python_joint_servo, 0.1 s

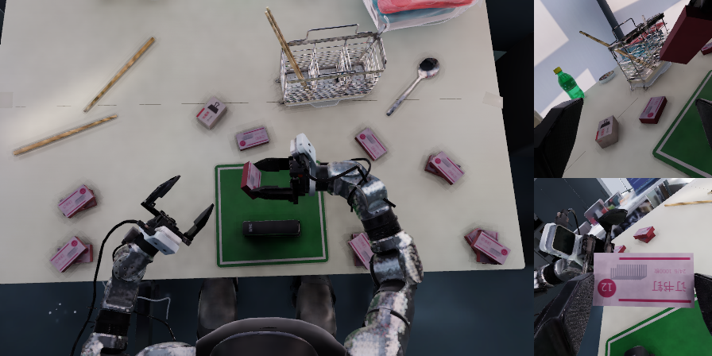R joints -46 -32 26 17 60 43 58, 300 17 141, 3 100 -7, 81 -6 -59, 68. L joints 11 47 -3 -11 -19 -29 -25, 270 136 138, 73 -68 9, -56 -67 -49, 81. Camera 149 7 863, 21 -1 -98, -1 -100 1
right.servo_j([-0.795, -0.563, 0.449, 0.294, 1.048, 0.743, 1.012])
right.gripper.move(0.068)
left.servo_j([0.196, 0.822, -0.058, -0.193, -0.324, -0.509, -0.440])
left.gripper.move(0.081)

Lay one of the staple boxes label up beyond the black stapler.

right.servo_j([-0.855, -0.593, 0.523, 0.316, 0.942, 0.720, 1.064])
right.gripper.move(0.055)
left.servo_j([0.330, 0.827, 0.025, -0.293, -0.383, -0.388, -0.319])
left.gripper.move(0.082)
